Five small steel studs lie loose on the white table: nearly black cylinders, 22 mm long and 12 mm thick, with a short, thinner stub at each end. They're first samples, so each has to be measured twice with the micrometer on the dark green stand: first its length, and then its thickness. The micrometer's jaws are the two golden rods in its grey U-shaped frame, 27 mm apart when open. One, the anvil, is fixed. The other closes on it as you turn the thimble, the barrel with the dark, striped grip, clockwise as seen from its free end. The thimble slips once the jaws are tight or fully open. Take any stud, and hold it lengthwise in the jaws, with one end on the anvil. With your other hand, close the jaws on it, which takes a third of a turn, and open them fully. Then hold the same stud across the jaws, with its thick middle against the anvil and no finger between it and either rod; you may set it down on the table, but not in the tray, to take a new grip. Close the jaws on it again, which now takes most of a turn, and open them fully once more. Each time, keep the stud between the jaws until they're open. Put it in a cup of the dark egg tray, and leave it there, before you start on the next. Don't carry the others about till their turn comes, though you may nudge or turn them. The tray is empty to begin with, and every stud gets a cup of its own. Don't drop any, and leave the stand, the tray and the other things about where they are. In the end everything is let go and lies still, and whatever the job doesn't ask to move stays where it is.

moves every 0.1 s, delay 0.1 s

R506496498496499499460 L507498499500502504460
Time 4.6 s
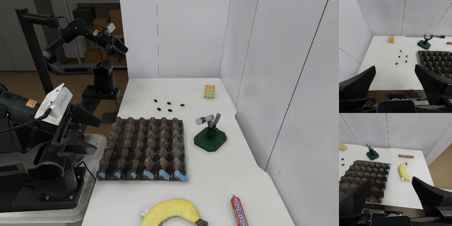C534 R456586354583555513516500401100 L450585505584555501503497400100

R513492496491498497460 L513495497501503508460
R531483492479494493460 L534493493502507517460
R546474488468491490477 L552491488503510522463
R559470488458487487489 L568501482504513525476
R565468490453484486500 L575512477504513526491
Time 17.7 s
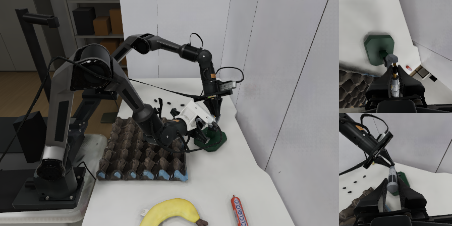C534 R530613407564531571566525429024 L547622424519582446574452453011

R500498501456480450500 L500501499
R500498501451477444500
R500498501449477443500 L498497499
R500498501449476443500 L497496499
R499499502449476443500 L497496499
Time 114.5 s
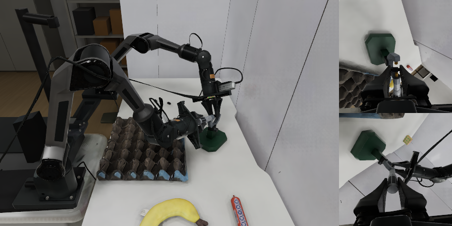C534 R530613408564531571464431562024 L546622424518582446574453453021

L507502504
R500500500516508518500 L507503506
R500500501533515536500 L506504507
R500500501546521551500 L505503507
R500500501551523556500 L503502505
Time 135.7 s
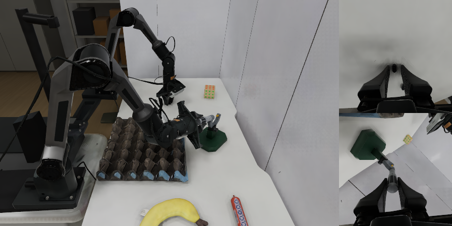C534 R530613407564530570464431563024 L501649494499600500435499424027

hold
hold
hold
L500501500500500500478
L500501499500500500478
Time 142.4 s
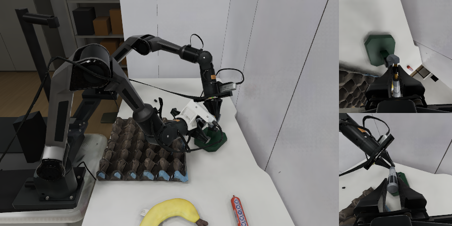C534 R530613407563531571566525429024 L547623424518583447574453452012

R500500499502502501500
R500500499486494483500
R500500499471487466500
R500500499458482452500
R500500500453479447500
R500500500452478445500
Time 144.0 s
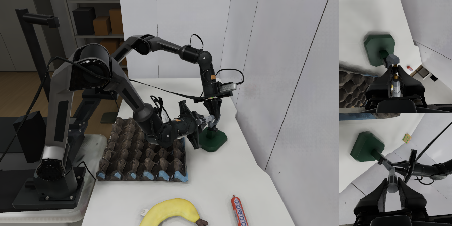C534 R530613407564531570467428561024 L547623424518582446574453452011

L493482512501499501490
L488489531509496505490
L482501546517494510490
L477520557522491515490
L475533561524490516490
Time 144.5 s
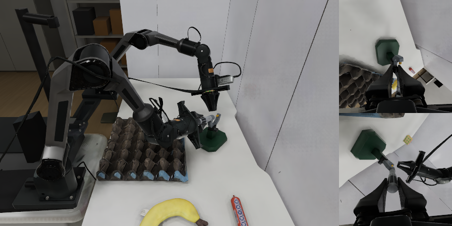C534 R530613407564531570464431563024 L544620434517589457577461450011

L476540557523490515490
L477541553522491513490
L480539543519492511490
L482538538517492510490
L485537530514493508490
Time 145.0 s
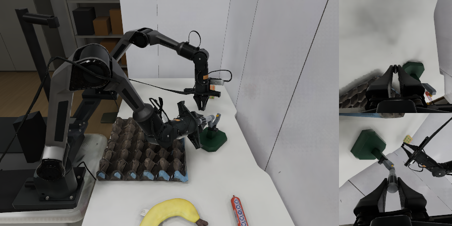C534 R530613407564531570464431563024 L538634456507599487587488452011

L486537525512494508490
L488533516508496506490
L492530510504497504490
L494523504502498502490
L495518502
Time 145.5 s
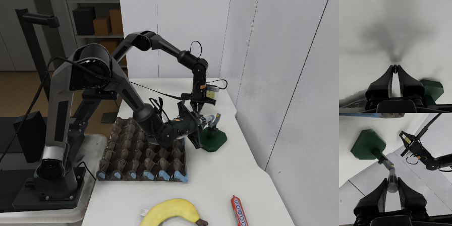C534 R530613407564531570464431563024 L535646465501600500590499455011

L495511500
L495508500
L495506500
L495506500
L495506500
L494506500
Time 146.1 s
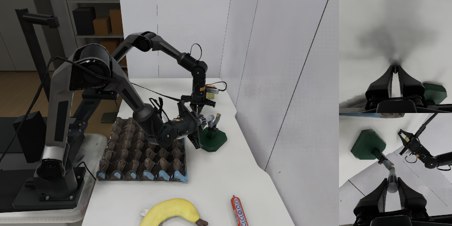C534 R530613407564531570464431563024 L535648465502600500590498456011

L495505500
L496503499
L498501499
hold
hold
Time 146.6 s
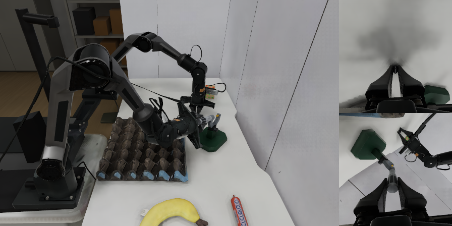C534 R530613407564531570464431563024 L534650465501600500590500457011

hold
L500500499499502500524
L500500499499504500524
L500500499500522500518
L499500500500539500500
L499499500500558500500
L499499500499568500500
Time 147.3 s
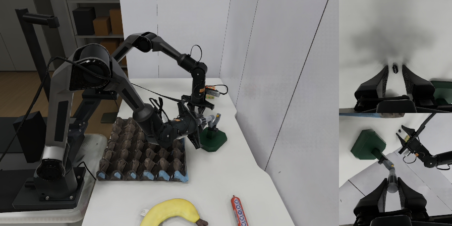C534 R530613407564531570464431563024 L534650465501600500576500435034

L499499500499573501500
L499499501499575501500
L500499501499568501500
L500499501499561501500
L501499501499542500500
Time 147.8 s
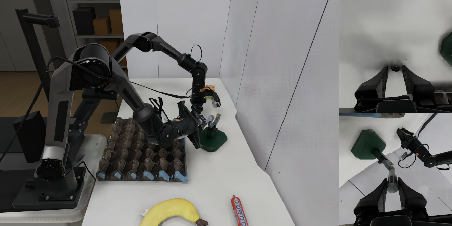C534 R530613407564531570464431563024 L534650465499600500487499401034

L501499501499528500500
L501499501499513500500
L501499501499506500500
L501499501
L501499501
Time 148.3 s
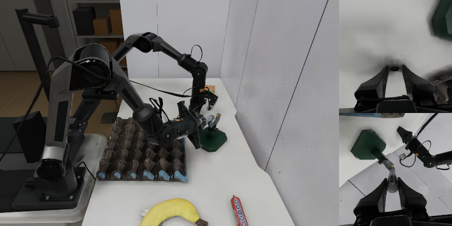C534 R530613407564531570464431563024 L533650465498600500457499410034

L501499501
L501499501
L501499501
hold
hold
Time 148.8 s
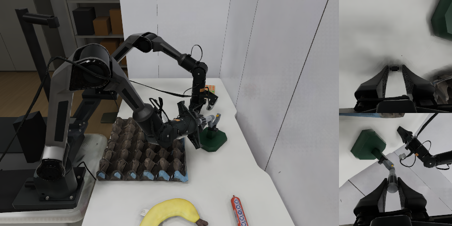C534 R530613407564531570464431563024 L533650465498600499456498410034

hold
hold
L501500500500500500476
L501499501500500500476
L501499500500500500486
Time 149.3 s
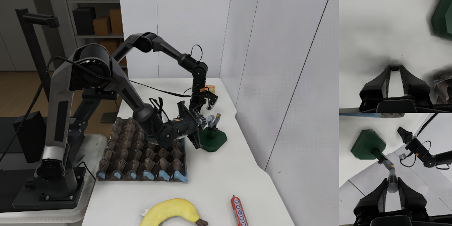C534 R530613407564531570464431563024 L534650465498600499456498410022

L501500500500500500490
L500490499499499500490
L500482499499498500490
L502465491493484499490
L506449484488471497490
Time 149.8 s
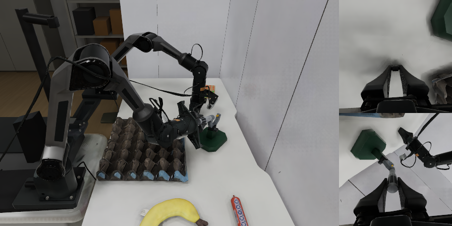C534 R530613407564531570464431563024 L533648465497600498458497409021

L510442473482458497490
L512443467479453498490
L512449460476451502490
L513453457475451504490
L514459453474452508490
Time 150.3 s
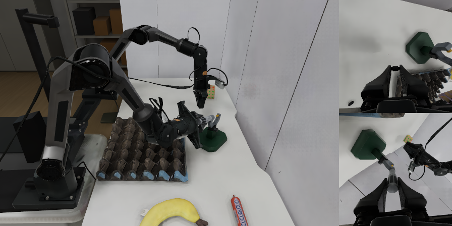C534 R530613407564531570464431563024 L537629454505597475513474404021

L515462449473453509490
L515469449474458510490
L515476451476463510490
L514486457482474507490
L513497462488483505490
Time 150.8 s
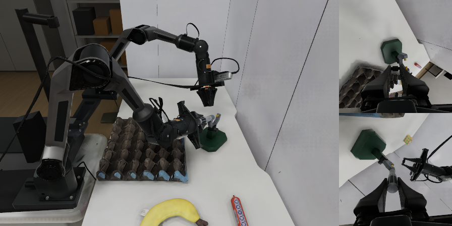C534 R530613407564531570464431563024 L542617435515586451566454441021

L509505472494491503490
L506507480497495501490
L504504489
L503500493
L503498496
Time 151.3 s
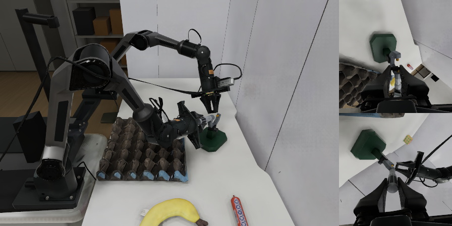C534 R530613407564531570464431563024 L544619427517583447574454452021

L503497496
L502497496
L502497496
L501498497
L501499498
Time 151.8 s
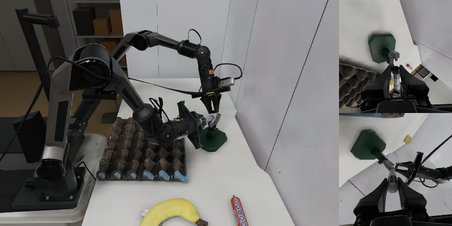C534 R530613407564531570464431563024 L545619426518583447574453452021

hold
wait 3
L501504498
L503508496
L503510494
L502511494
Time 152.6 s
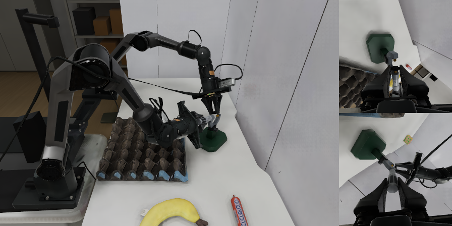C534 R530613407564531570464431563024 L546620425519582446574452453021

L501508496
L501504498
L503503502
L505502504
R500500500517507518500 L505503506
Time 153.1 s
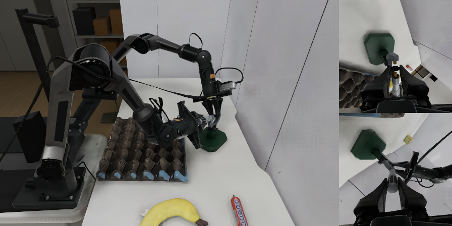C534 R530613407564531570464431563024 L546622423519582446574452453021

R500500500533514537500 L505504508
R499500501546520551500 L503504508
R499500501550522555500 L501503506
R499500501551522556500 L499502505
R499500501551522556500 L499502505
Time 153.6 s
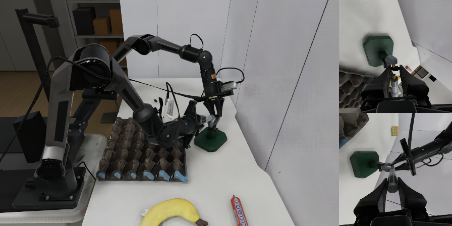C534 R530613407564531570521405523024 L548622424520582446574452454021

R499500501552522556500 L499502505
R499500501552522556500 L499502505
R499500501552523556500 L499502504
R499500501552523556500 L499502502
R500500501552523556500
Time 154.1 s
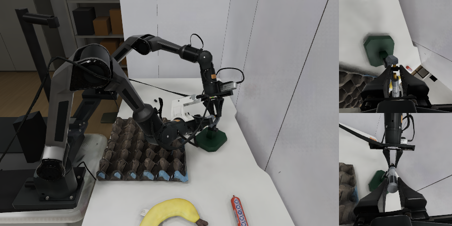C534 R531613407564531570576458449024 L548623424519582446574452453021

R500500500552523557500
R500500500552523557500
R500500500552523556500
R500500500551523556500
R500500500551522556500
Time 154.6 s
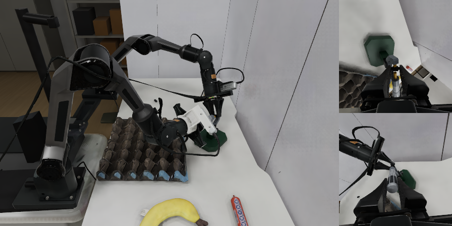C534 R530613407564531570544560434024 L548623424519582446574452452021

R500500500551522556500
R500500500550522556500
R500500501533515537500
R500500501517507519500
R500500500504502505500
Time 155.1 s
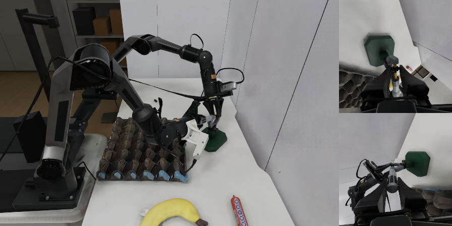C534 R530613407564530571472595485024 L547623424518582446574452452021

hold
hold
hold
R500500500499500499519
R500500500499500499519
